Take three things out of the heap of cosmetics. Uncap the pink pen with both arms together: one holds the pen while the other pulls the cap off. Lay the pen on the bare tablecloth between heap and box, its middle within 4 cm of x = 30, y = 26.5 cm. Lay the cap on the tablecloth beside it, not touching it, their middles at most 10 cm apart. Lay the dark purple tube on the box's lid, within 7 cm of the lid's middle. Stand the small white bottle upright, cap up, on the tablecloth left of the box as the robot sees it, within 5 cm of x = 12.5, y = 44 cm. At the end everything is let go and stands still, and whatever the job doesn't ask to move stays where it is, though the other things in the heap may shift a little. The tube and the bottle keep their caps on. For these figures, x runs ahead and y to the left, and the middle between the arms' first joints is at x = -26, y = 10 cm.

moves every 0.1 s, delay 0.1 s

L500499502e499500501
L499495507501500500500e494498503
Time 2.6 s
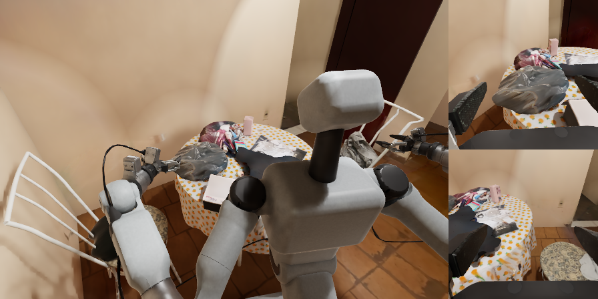C536 R665636461449524583586503552101e673658321 L444634430523519596597499477100e471648289

L498490514503500500500e488496505
L497485520504500499500e482494508
L496482527504500498500e477493512
L496478534505499497500e472491516
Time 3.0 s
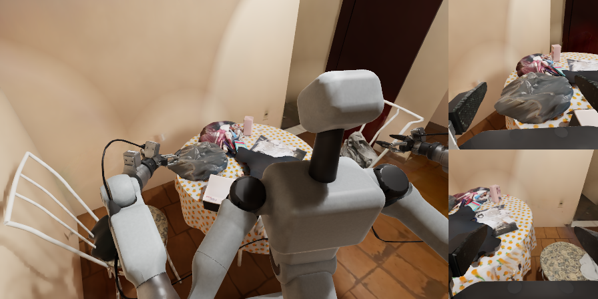C536 R665636461449524583586503552101e673658321 L443629436522514596597499477100e466647292

L497476539506499496500e469489519
L499475543506499496500e466487524
L500475548505499494500e463485529
L502476552504498493500e462484534
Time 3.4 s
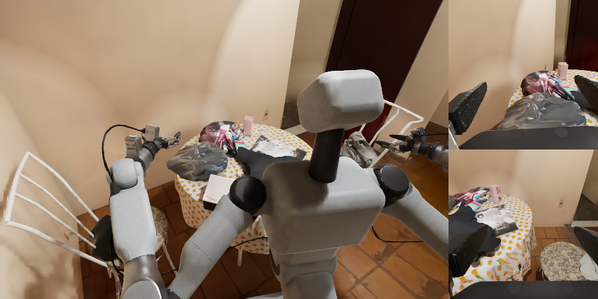C536 R665636461449524583586503552101e673658321 L441619452520504598598495480100e453642301

L503479556503498491500e462483538
L507482558502498490500e463481543
L509488560500497489500e465481547
L513495561498496488500e468481551
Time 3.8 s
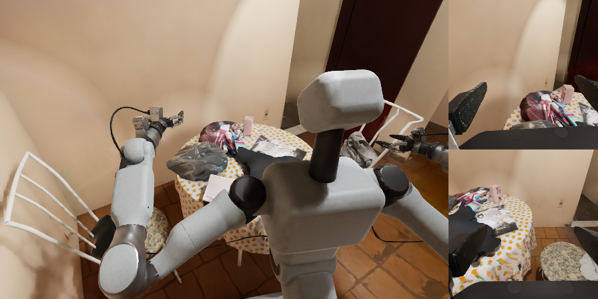C536 R665636461449524583586503552101e673658321 L442610475516497599597483484100e438635317

L517503562495496488500e471480556
L523512561492496488500e475480559
L527520559490496487500e480481562
L533529555488496488500e485482564
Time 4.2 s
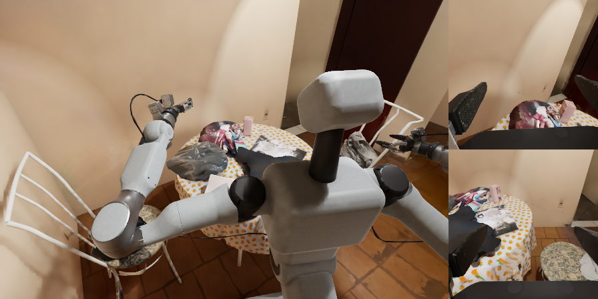C536 R665636461449524583586503552101e673658321 L449611500509503600593464493100e428627339

L536538550485495489500e490483564
L541546543483495491500e496484565
L545551534481496493500e501485563
L548557525480496494500e505486561
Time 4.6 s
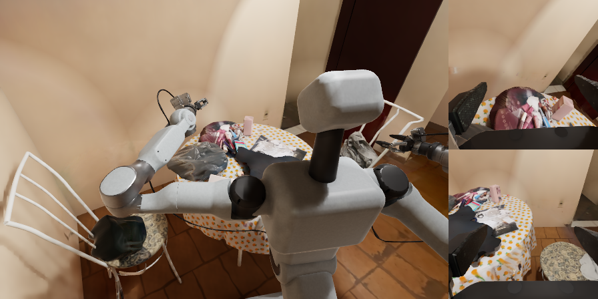C536 R665636461449524583586503552101e673658321 L464626520502524597586451510100e424620365

L549557516479496495500e509488559
L550559507478496497500e513489556
L548555499479497499500e516491552
L546553491480498501500e517493547
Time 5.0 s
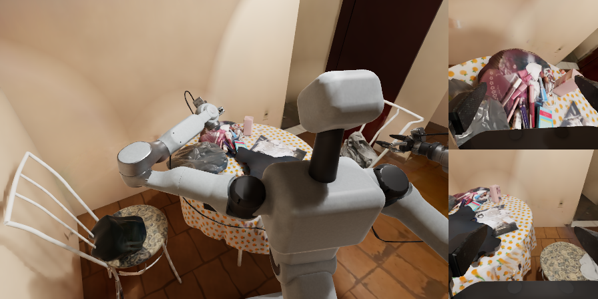C536 R665636461449524583586503552101e673658321 L483649525499553585582452531100e428616388

L540548486481498502500e518494541
L537543482483499502500e518495537
L531536481485499502500e517496531
L525531480486499503500e516497526
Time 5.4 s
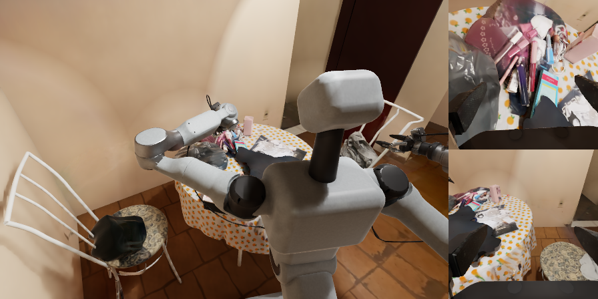C536 R665636461449524583586503552101e673658321 L499668519495573569582464544100e435613405

L520523483489499503500e514498521
L514516488492500502500e510499515
L508510492495500501500e506499508
L502505497e502500503
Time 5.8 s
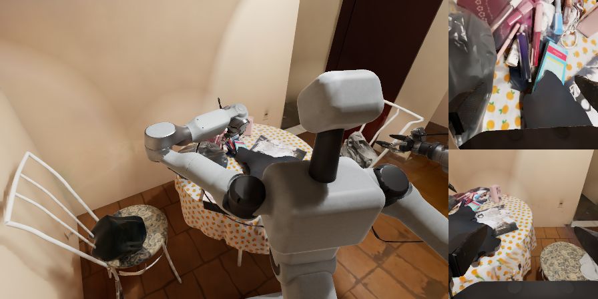C536 R665636461449524583586503552101e673658321 L506676513492581558583473549100e440612412

L500502499
hold
hold
hold
L500508504498500499460
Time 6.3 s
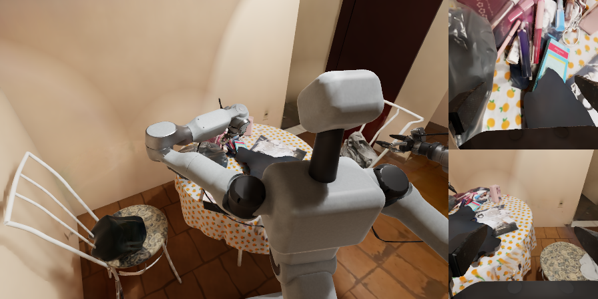C536 R665636461449524583586503552101e673658321 L506677513491582557583474550100e441612413

L500515508496500498460
L499525513493499496460
L498530516491498495460e509522515
L497531517494498496472e508527514
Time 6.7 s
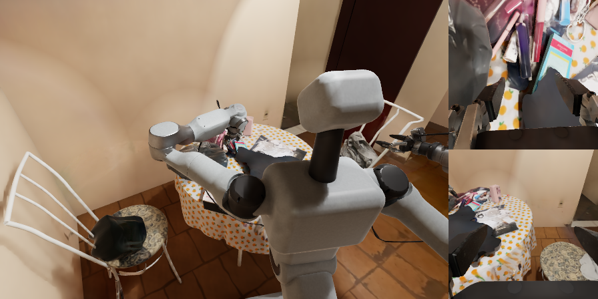C536 R665636461449524583586503552101e673658321 L507683516495586551582475552054e442615416

L499528516496499497485
L499525513
L499521512
L498516508e503518503
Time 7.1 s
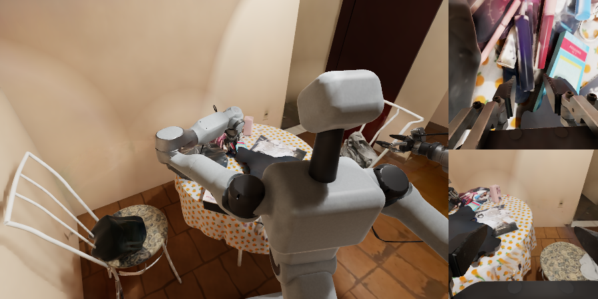C536 R665636461449524583586503552101e673658321 L507694522497589546580475554034e445622421

L498511505e502517502
L500504503501500499466
L500500502501500500466
L499499501501500500477
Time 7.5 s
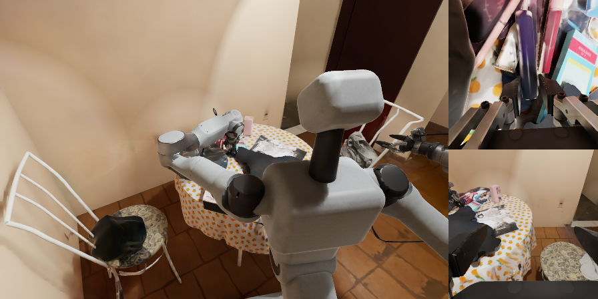C536 R665636461449524583586503552101e673658321 L507698523497589546580475554020e446627422

L499499501501500500482
L499499501501500500482
L499498501500500501482
L499489499
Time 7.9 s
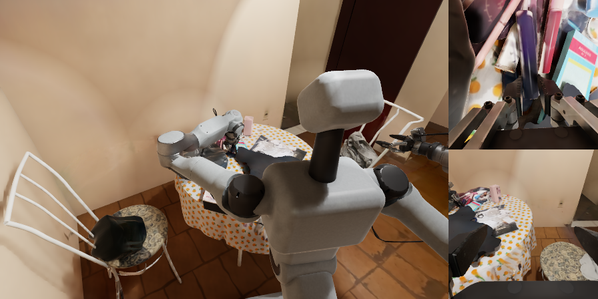C536 R665636461449524583586503552101e673658321 L506698523497589546580475554018e446627421

L500479498
L501465494502503499490
L499458489503507499490
L497454487503509499490
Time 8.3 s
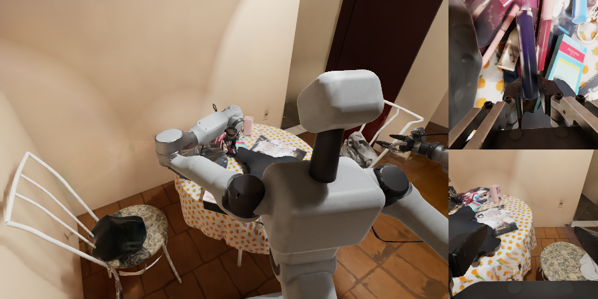C536 R665636461449524583586503552101e673658321 L506689521498588547582474551018e445624420

L498453486502509499490
L499470492502505500490e494497491
L500488498e498503498
L502502499
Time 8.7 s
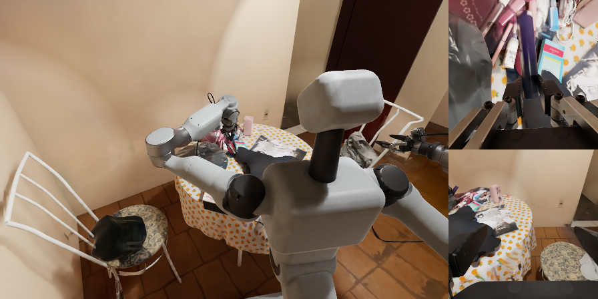C536 R665636461449524583586503552101e673658321 L505675518503587549586472542018e440620414

hold
hold
hold
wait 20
R486503505497501501460 L499498491501504500490
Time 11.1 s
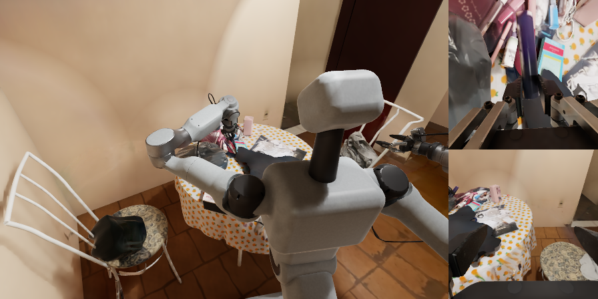C536 R665636461449524583586503552101e673658321 L505675517503587549587473542018e440621413

R472507510495501501460 L497496481502508500490
R461508511495500501460e506481495 L495495476502510499490
R474504506497499501464e505473491 L498496485501506499490
R474509505495499500476 L498495481502508500490
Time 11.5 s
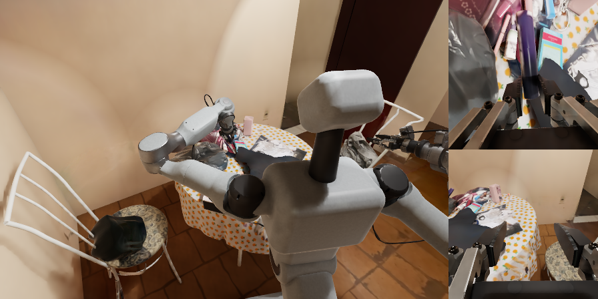C536 R656637465450527583587507550055e674655321 L504674511509586550590472532018e435621407

R472508510494501501487 L498494471503513500490
R473505506496500501500e508478499 L495495478503508499490
R474505506496500501500e509471498 L497496478502508499490
R471511509494501501500 L499496470503513500490
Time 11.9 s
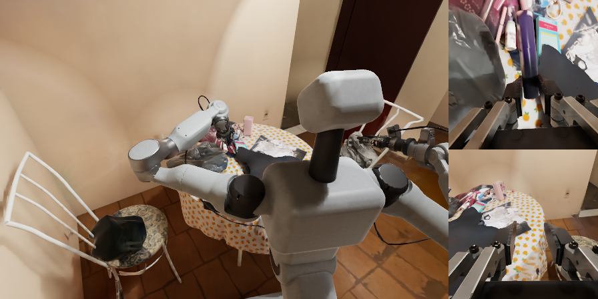C536 R647639469451531582587512548037e677648321 L503672502516584552594470519018e431622397

R474507506496499500500 L496496478502509500490
R475506505496499500500e511475505 L498497482502507499490
R473506509495501501500e515468509 L499497480502509499490
R466510508494500501500 L496498479502508500490
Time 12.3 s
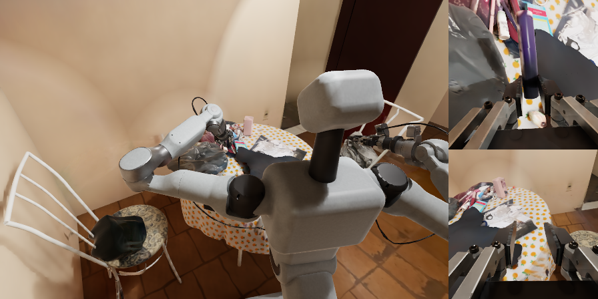C536 R637642473452536580588516545037e681640323 L503671493525582552595469504018e427621387

R466509508494500501500 L495498483502506501490
R468508508494500501500e519474523 L494499484501505501490
R468507508495500501500e518468524 L494499484501505500490
R470510508495500500500 L493499481500503500490
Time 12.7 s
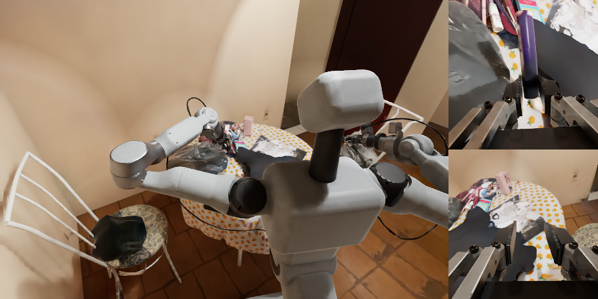C536 R625645477453541578588522542037e689632332 L502670487530581551595469494018e427607376

R468509507495500501500 L494499477499502501490
R469507508495500501500e518486538 L496498476499501500490
R469506508495500501500e517487541 L496499476499499500490
R471507508495500501500 L497499477498499500490
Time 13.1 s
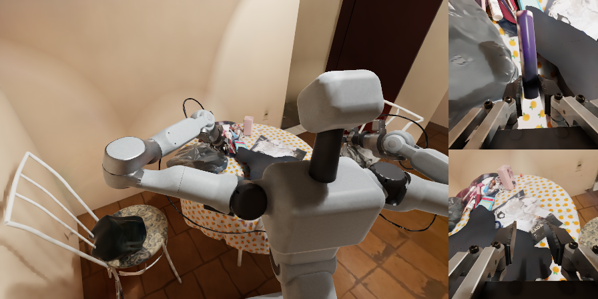C536 R614648481453546576588527539037e696625346 L499670478531581549595469492018e428598367

R471506507495500501500 L499499476e506483478
R473505507496500501500 L497499477498499500490
R473504507496500501500 L497501477
R474506507496500501500 L499501477498499499490
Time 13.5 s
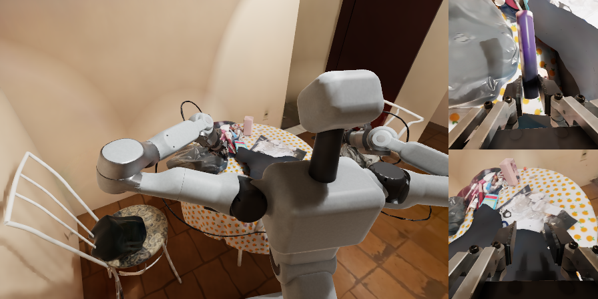C536 R603651485453550573588531536037e701624364 L498670469530583548595469494018e430593358

R474505508496500501500 L499501476e510481477
R476505508496501501500 L498501475498499499490e513478475
R476504509496500502500 L495502474
R475505508496500502500 L496502472498499500490
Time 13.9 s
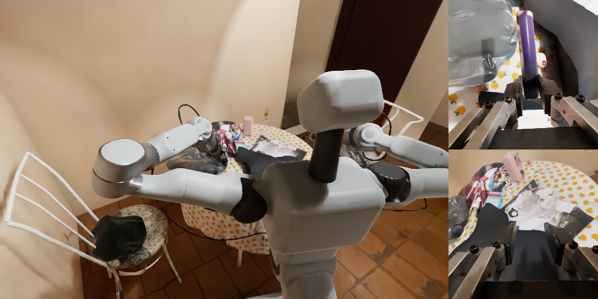C536 R593653488453554570588534533037e702625383 L497670460530584546595469496018e434587349

R476505509496501501500 L498501470e520476471
R475506508496501501500 L495502467497499500490e527469468
R476505509496501501500 L494503463497498500490
R484504505497500501500 L496502475
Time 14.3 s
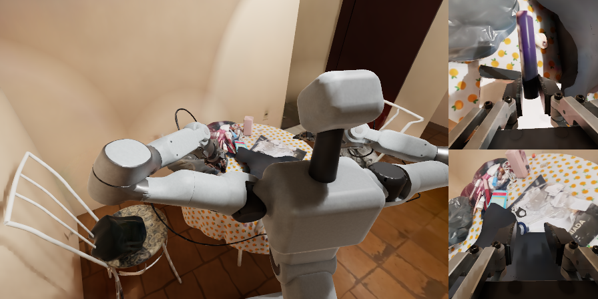C536 R583655491453557568588537529037e699625400 L495671448529585544595468498018e441579337

R485503505497500501500 L498503475498499499490e527476480
R483504507496501501500e490494528 L496505469497499499490e536469478
R482504506497501501500e489493526 L494506469497498501490
R481504508497501501500 L498512478
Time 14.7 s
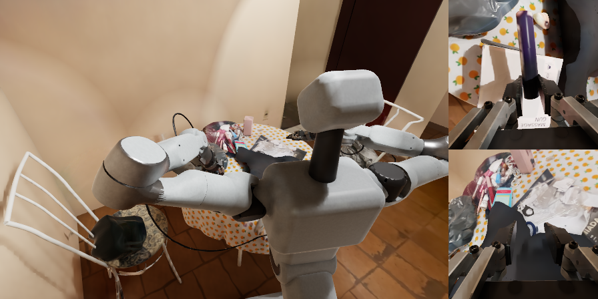C536 R576657494453559565588540527037e695625412 L493672437529586541595468500018e452571328

R476507509495501501500 L500519484e513486501
R472507511495501501500 L502523490e510481515
R470507512495501501500 L501526492
R469508512494502502500 L503519496
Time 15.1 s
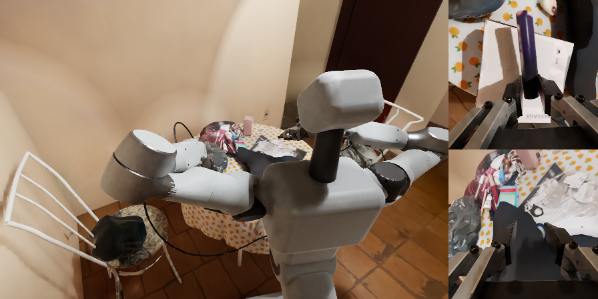C536 R566659497453562562587543523037e687624426 L492679432528586542595469500018e457566328

R469508512494502502500 L504512497e504486520
R468509512494502501500 L502505499499500499514e511480519
R468509513494502501500 L500504497498500500511
R480506508496501501500 L500502498499500499509
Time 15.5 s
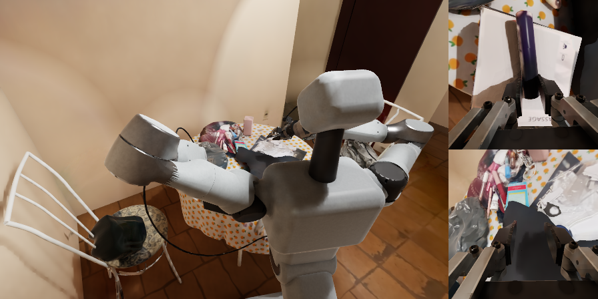C536 R553662502453566558587547518037e676623440 L493683432529586541595468500022e458561334

R481507509496501501500 L498502498e510488510
R473509511494501502500 L498502498e513485513
R477507508495501501500 L498502498
R479506510496502501500 L496495496
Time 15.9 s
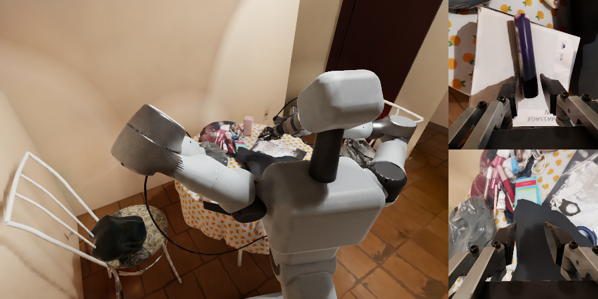C536 R543665505452569554586549514037e667624448 L493683431530586541595468500027e461558336

R472507511495502501500 L495488494
R476507509495501501500 L496487496e527483499
R477508511495502501500 L496478498501500500518e537478497
R472510512494502502500 L495470495500500500518
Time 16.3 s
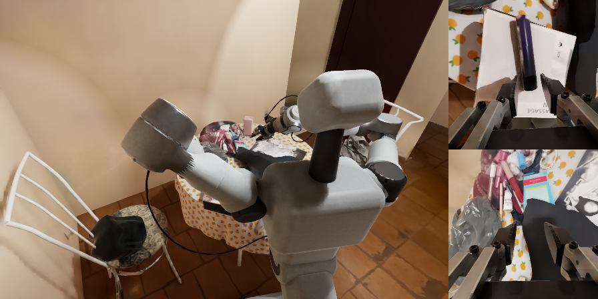C536 R533667509452571551585551509037e657625454 L491679429529587540595468501030e468554334

R479508507496501501500e479511510 L496476500501499500513
R484508509496502501500e482512508 L498474502e538485498
R478510509495501502500 L500468498e548482499
R476512509497501501500 L496478500
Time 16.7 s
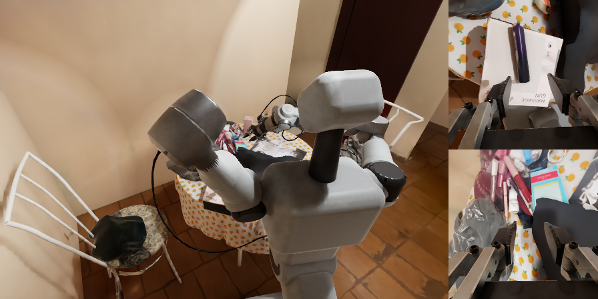C536 R524671512451574547584553504037e648628458 L490668427529587540595467501045e481549331

R480512510 L498491502
R483512508 L502498501e514492511
R485512507 L502498501e516490514
R488511507
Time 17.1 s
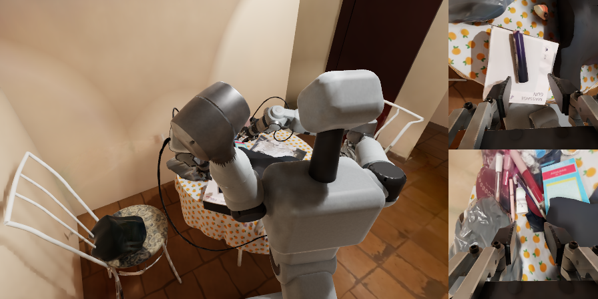C536 R516675516451574546584554503037e640630461 L489665428529587541595468501045e489545332

R489511505
R491510505 L502500501
R491509504 Le509495508
R493508504 Le510495509
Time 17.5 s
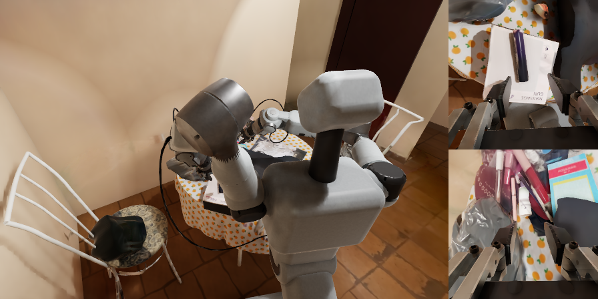C536 R512679518451574546584554503037e636631462 L489665428529587541595468501045e491544333

R494507503
R497505502
R496504502
R496504502
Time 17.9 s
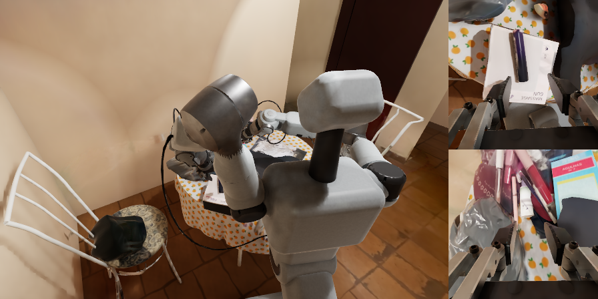C536 R510681519451574546584554503037e633632463 L489665428529587540595468501045e493543335

R497504501
R497504502
R497504502
R497504501
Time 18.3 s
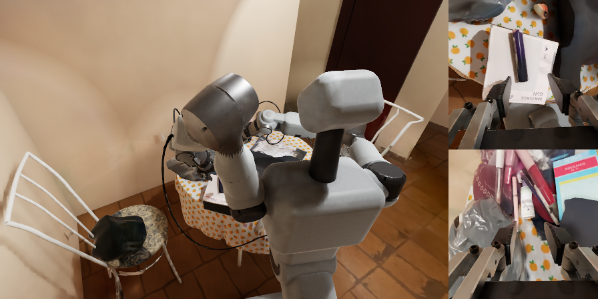C536 R509682519451574546584554502037e632632463 L489665428529587540595468501045e493543335

R498504501
R497504501
R498503501
Re500496500
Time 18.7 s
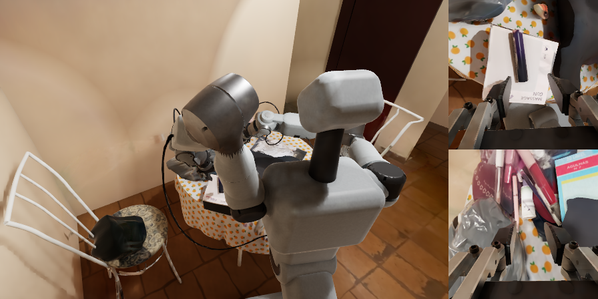C536 R508683519451574546584554502037e631633463 L489665428529587540595468501045e493543335

Re500495500
hold
hold
hold
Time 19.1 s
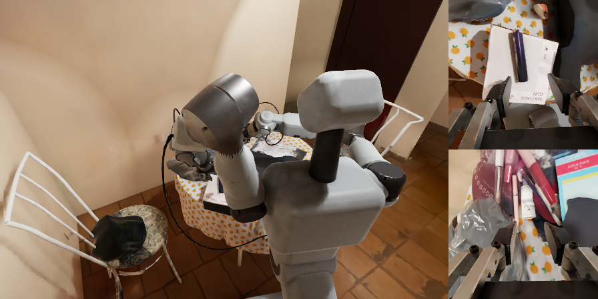C536 R507683520451574546584554503037e631632463 L489665428529587540595468501045e493543336

hold
R493511507500497500500 L500497508500502498500
R486522515500494500500 L501495516500504497500
R492521513500496499500 L499496514501504498500
R493520513500498499500 L500496515501504497500
R487521514500497500500 L500495519501505496500e489497526
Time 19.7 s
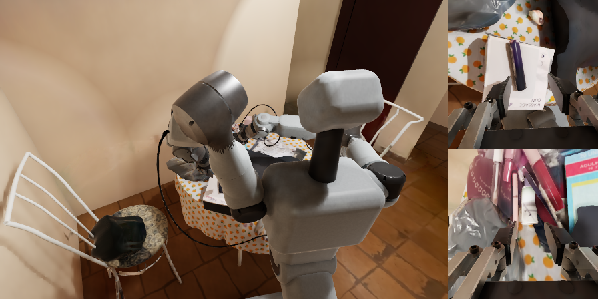C536 R503689524448574543584554508037e627634464 L490663432534585540593464497045e488543340

R487525513 L499495522500505496500e490496532
R490523513e484499502 L497496521500505497500
R492516508e488495502 L499495522501505496500
R497510506 L499494522501506496500e489500529
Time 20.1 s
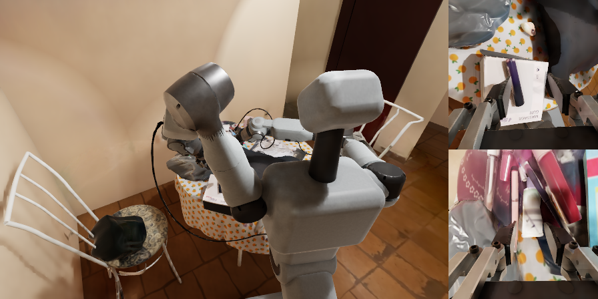C536 R498697528447574542583554510037e622636464 L490661440542582538590458491045e483543350

R500506503500500499463 L500494522500506496500e494499533
R501504500500500500463 L497496522500505497500
R500502499500500500475 L498496522501505496500
R500502499500500500476 L499495522501505495500e490504528
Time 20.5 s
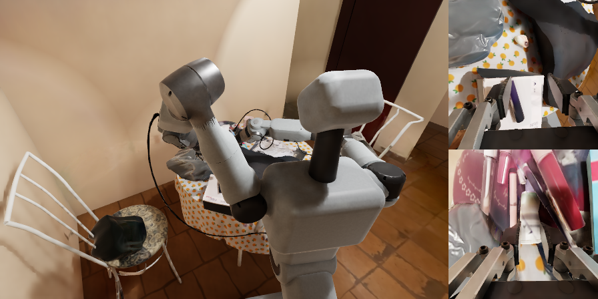C536 R497699530447574542583554509025e620635464 L491658449551579535586452484045e478543361

R500502499500500499476 L499495522500506496500e494503531
Re499495501 L498496522500505497500
R502498491 L499495522501505496500
R503495482 L499495521501505496500
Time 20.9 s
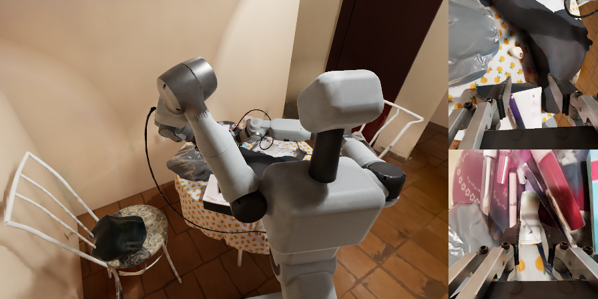C536 R497699530448574543584554509025e620634464 L491656458559574532581446478045e474545372

R503487477502498501490 L499495522501505496500e496507529
R502479478505498502490 L499495522501505496500e499506531
R504471482509498502490 L498497519500504497500
R502466482512496502490 L499497517500504497500
